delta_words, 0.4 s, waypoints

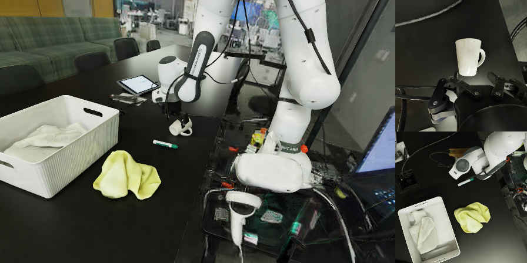R -36 506 858, 16 96 23, 82 0 -57, 88. Camera 575, 8 53 85, 99 -14 0

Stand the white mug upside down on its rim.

R left 3 down 28 away 11 tipaway 10 tipright 7
